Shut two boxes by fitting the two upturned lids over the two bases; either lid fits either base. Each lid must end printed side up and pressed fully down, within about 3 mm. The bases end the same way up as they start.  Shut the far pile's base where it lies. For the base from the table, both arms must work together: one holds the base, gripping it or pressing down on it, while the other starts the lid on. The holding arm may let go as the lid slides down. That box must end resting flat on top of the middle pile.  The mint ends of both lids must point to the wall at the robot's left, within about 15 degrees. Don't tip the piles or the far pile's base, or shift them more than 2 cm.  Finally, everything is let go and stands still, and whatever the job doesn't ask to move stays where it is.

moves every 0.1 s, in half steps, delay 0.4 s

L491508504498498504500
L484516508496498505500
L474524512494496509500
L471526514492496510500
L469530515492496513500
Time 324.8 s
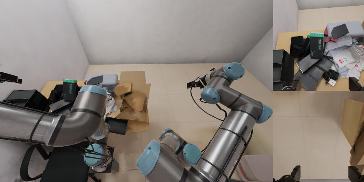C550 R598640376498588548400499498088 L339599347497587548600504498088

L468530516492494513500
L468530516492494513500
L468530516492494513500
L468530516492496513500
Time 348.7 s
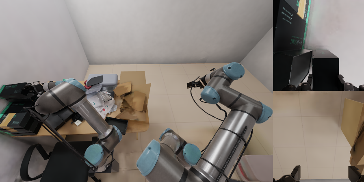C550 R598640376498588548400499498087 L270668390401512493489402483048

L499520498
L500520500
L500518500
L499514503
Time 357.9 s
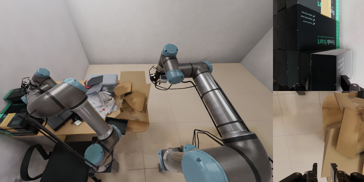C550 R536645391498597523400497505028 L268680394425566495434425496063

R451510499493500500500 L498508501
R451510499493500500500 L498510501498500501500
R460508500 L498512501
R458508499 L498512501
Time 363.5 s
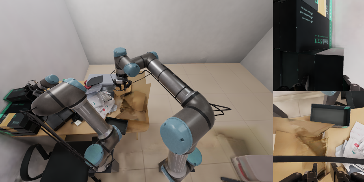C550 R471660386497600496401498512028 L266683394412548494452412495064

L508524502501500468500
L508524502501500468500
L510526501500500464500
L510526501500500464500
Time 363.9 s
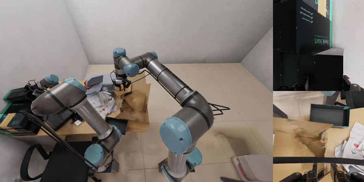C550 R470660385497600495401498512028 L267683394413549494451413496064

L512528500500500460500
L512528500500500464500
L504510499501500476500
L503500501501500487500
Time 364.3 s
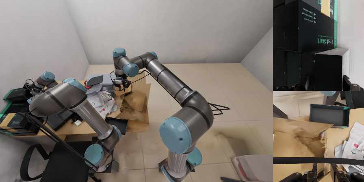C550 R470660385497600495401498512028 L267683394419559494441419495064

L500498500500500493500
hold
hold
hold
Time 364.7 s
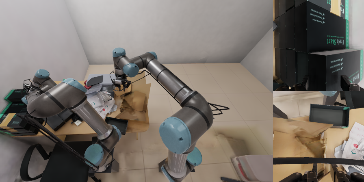C550 R470660385497600495401498512028 L269687394429570494430428495063

hold
hold
hold
hold
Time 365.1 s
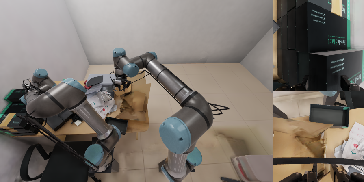C550 R470660385497600495401498512028 L269687394431572494428431495063

hold
hold
hold
R494508494497500502500 L507494500
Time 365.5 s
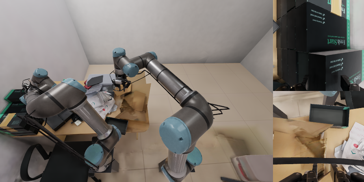C550 R469660385497600495401498512028 L269686394431572494428431495063

R488518489494502502500 L513486498
R483526485494502502500 L521480498501500497500
R480534480491502501500 L527478497
R476536478491502501500 L529476497
R476538478491502501500 L531474496
R479530483493500500500 L525480498
R479530483493500500500 L529484493501502494500
R481530482493500500500 L533490488500502493500
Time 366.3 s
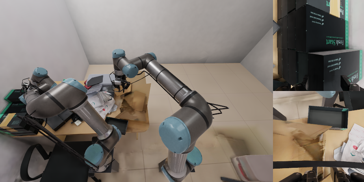C550 R468662384497600493401497512028 L270684394431572494428431495063

R481530482493500500500 L540494484501502490500
R480532480493502500500 L543496481500500488500
R478532481493502500500 L546496479500500486500
R478534481493502500500 L546496479500500486500
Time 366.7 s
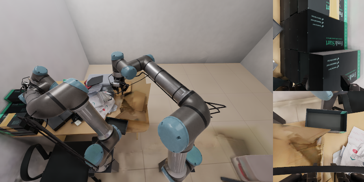C550 R465666382496599490401497513028 L273681393432573495427432495063

R478534481493502500500 L548496478500500486500
R482528483493500500500 L540498481500500488500
R482528483493500500500 L540498481500500488500
R482528483493500500500 L542498480500500488500
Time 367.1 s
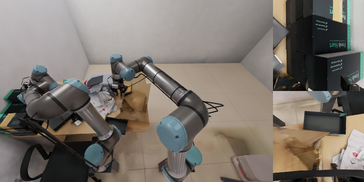C550 R463670380496599487401498513028 L278680391435576495424435495063

R481530482493500500500 L543498479501500487500
R481530482493502500500 L545498478501502487500
R478532481493502500500 L547500477500502486500
R478532481493502500500 L548500478500502486500
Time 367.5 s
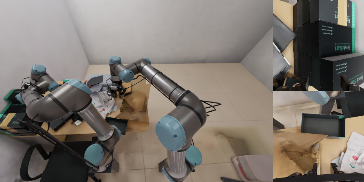C550 R461673378496599484401498514028 L283679389439579495421439495063

R478532481493502500500 L548500478500500486500
R481530482494500502500 L545500480501500487500
R481530482494500502500 L543500479501500487500
R481530482493500500500 L545500478501500487500
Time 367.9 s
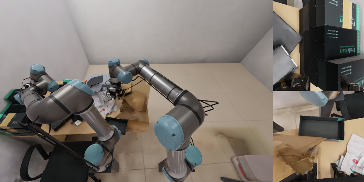C550 R458677376496598482401498514028 L288678387443582496418443495063

R481530482493502500500 L545498478500500486500
R479530483493502500500 L547498477500500486500
R479532483493502500500 L548498478500500486500
R479532483493502500500 L548498478500502486500
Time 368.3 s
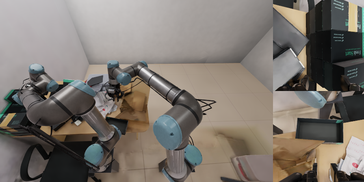C550 R456680374495598479401498515028 L293678385447585497415447495063

R480532480493500500500 L548500478500502486500
R481530482493500500500 L545500478498502487500
R481530482493500500500 L545500478498502487500
R481530482493502500500 L545500478500500488500
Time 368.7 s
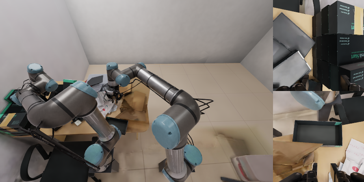C550 R453683371495597476401499515028 L299677382452588497412452495063

R481530482493502500500 L546498479501500487500
R481530482493502500500 L546498479501500487500
R480532480493502500500 L548498478500500486500
R480532480493500500500 L548498478500500486500
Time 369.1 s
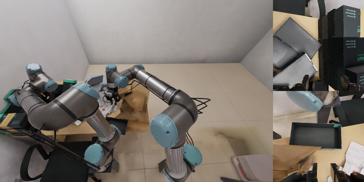C550 R451687369495596474401499516028 L304677379457590497410457495063

R478532481493500500500 L547498477500500486500
R481530482493500500500 L545500478500500486500
R481530482494500502500 L545500478500500486500
R481530482494502502500 L545500478500502486500
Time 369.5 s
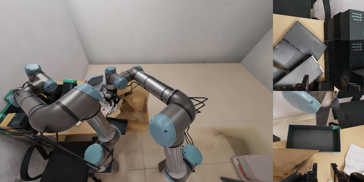C550 R449690367495596471401499516028 L310676377462592498408462495063

R481530482493502500500 L546500479500502486500
R479532483493502500500 L548498478500502486500
R478532481493502500500 L548498478501502487500
R478532481493502500500 L548498478501500487500
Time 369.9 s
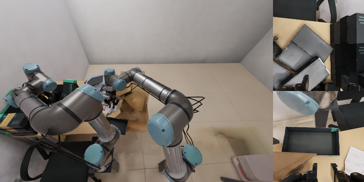C550 R446694365494595469401500516028 L315675374467594498406467495063

R478530481493500500500 L548498478500500486500
R481530482493500500500 L545500478500500488500
R486522485 L545500478498500487500
R492516491 L545500478500502486500
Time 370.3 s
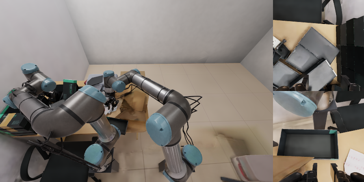C550 R444697363494594466402500517028 L320675372472596498404472496063

R494508494 L545498478500502486500
R498506497 L546498479500502486500
R499504498 L548498478500500486500
L548498478500500486500
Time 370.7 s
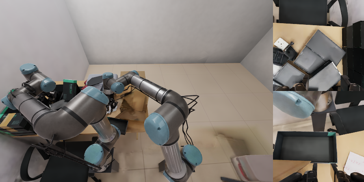C550 R442700361494593464402500517028 L326674369477597499403477495063

L548498478500500486500
L545498478501500487500
L542498480500502488500
L540500481500502488500
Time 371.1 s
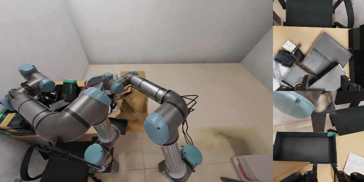C550 R441701361494593463402500517028 L330674367482598499402482496063

L537500483501502490500
L533500485501500490500
L531500485501500490500
L527500487500500493500
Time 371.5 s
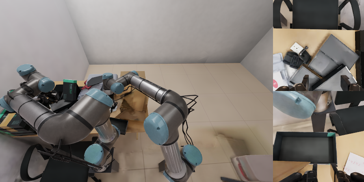C550 R441701361494593463402500517028 L336673364488599499401488496063

L526500488500500493500
L524502489500500493500
L522502490500500493500
L521502491498500494500
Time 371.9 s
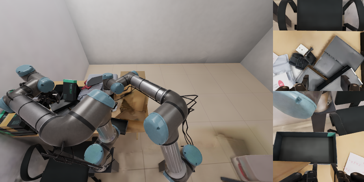C550 R441701361494593463402500517028 L340673363492600500400492496063

L518502491
L516502492499502496500
L514502493
L513502494
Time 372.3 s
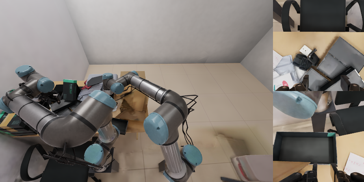C550 R441701361494593463402500517028 L343672361495600500400495496063

L511502495499500496500
L511502495
L511502495
L509502496
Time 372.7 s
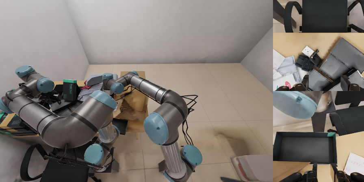C550 R441701361494593463402500517028 L344672360496600500400496497063

L509500496501500497500
L509502496
L509502496
L511502495499500496500
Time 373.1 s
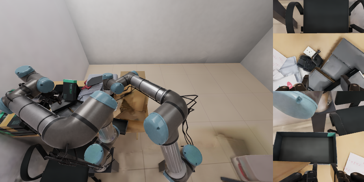C550 R441701361494593463402500517028 L346672360497600500400497497063

L510502493
L510502493
L508502495
L505502497
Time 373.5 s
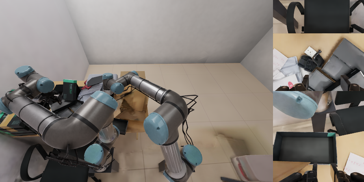C550 R441701361494593463402500517028 L346672360498600500400498496063

L504502499
L504502499
L504502499
L503502498
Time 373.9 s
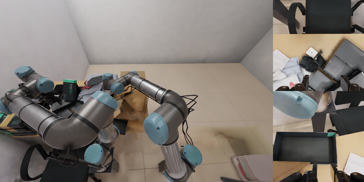C550 R441701361494593463402500517028 L347672359499600500400499496063

L502502499
L502504499
L502504499
L502504499
L502504499
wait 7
R492508496
R486516490
R478526485
R475534483
R472538480
R474538481
R474538481
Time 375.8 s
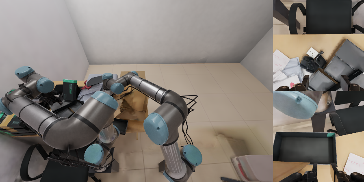C550 R441702360494593463402500517028 L348672359500600500400500496063

R474538481
R474540481500502500500
R472540480
R472540480
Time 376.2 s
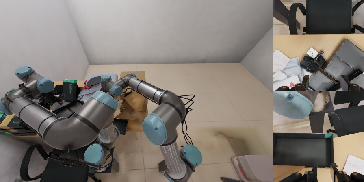C550 R438705359494593463402500517028 L348672359500600499400500496063

R474538481
R474538481
R476538482
R478538481
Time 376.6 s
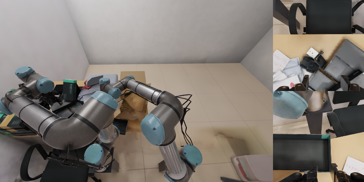C550 R435709356493593463402500518028 L348672359500600499400500496063

R479536483
R482534483
R483532485
R488530486
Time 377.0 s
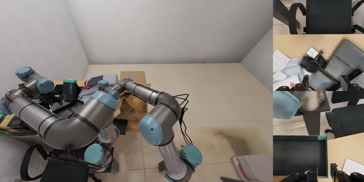C550 R432713355493593463402500518028 L348672359500600499400500496063

R491528487
R495526489
R496526491
R496524491
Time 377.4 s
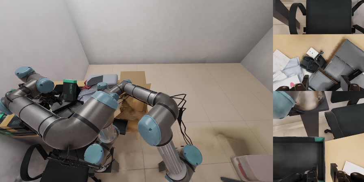C550 R429717353493593463402500518028 L348672359500600500400500496063

R497522492
R497520492
R497518492
R498516494
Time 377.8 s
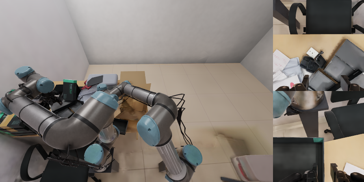C550 R429720351493593463402500518028 L348672359500600500400500496063

R498516494
R498514494
R498514494
R498514494
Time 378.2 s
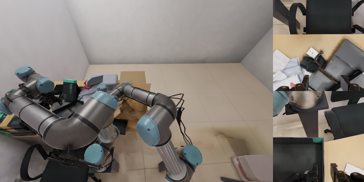C550 R428722351493593463402500518028 L348672359500600500400500496063

R499514496
R499512496
R501512494
R501512494
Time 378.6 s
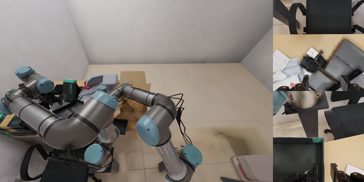C550 R428723350493593463402500518028 L348672359500600500400500496063

R498512494
R498512494
R498512494
R499512496
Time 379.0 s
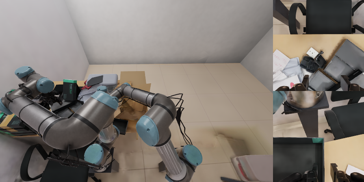C550 R428724350493593463402500518028 L348672359500600500400500496063

R499512496
R501510497
R501508497
R501506497
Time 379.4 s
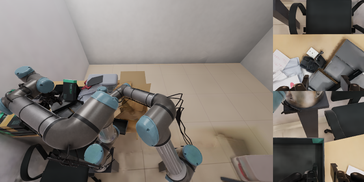C550 R428725349493593463402500518028 L348672359500600500400500496063

R501506497
R499504498
hold
hold
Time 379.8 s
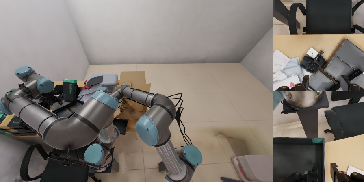C550 R428726349493593463402500518028 L348672359500600500400500496063

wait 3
R500500500500502500472 L500500500502500499461
R500500500500502500472 L500500500502500499461
R500500500500500500472 L500500500502500499461
hold
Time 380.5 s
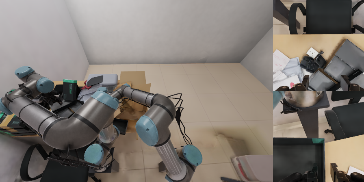C550 R428726349493593463402500518028 L348672359500600500400500496063

R502500499500500500482 L500500500500500500472
L500500500500500500487
hold
hold
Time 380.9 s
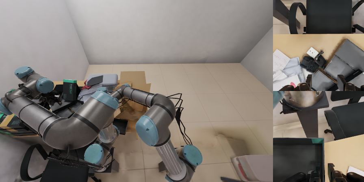C550 R428726349493593463402500519011 L348672359500600500400500496045

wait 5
R500496500
R500492500
R489492502
R476492504500498500497
R464492507
R458498506500496500497
R454498506
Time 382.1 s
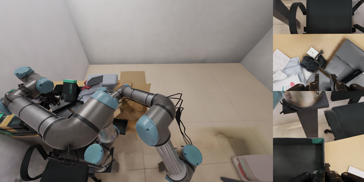C550 R428726349493593463402500519003 L348672359500600500400500496024

R456498505500494500497
R454500506
R454500506
R452500507500494500497
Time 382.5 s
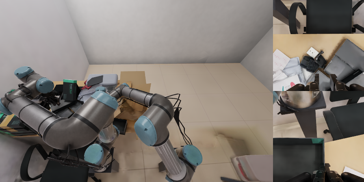C550 R425725349493593463402500518003 L348672359500600500400500496024

R451500506
R451500506500494500497
R454500506
R454500506500494500497
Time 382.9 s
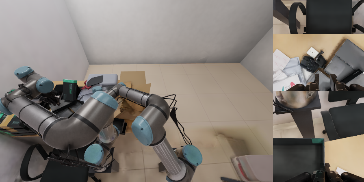C550 R419725350494593463401500516003 L348672359500600500400500496024

R454500506500492500497
R454500506500492500497
R452500507500492500497
R452500507500492500497
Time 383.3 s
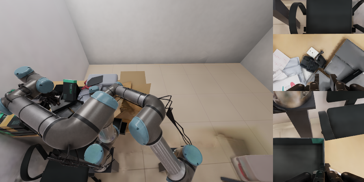C550 R413725351495593463401500514003 L348672359500600500400500496024

R455500508500492500497
R455498508500490500497
R455498508500490500497
R455498508500490500497
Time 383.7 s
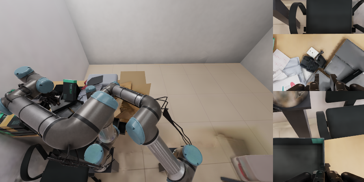C550 R408725351496593463401500512003 L348672359500600500400500496024

R453498509500490500497
R453498509500490500497
R459498507500490500497
R468486506502492499497
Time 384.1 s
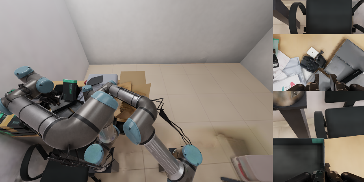C550 R402725352497593462400500508003 L348672359500600500400500496024

R477476508502494499497
R484466508
R487460509
R489456509
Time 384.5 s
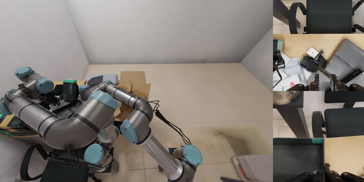C550 R396724353499593462400500504003 L348672359500600500400500496024

R489454509500496500497
R496454512503498501497
R500454514504498499497
R505456518507498500497
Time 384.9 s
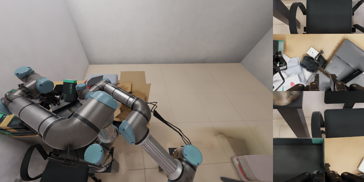C550 R394722354500593463400500502003 L348672359500600500400500496024

R508456519509498499497
R509456521510500501497
R510452522510500501497
R510448522510500501497
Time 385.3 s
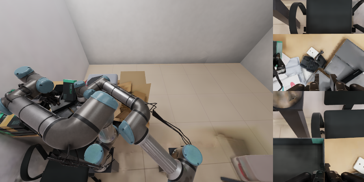C550 R393715355500593463400500501003 L348672359500600500400500496024

R510454519508500502497
R511454521510500501497
R511454521510500501497
R514454525510500501497
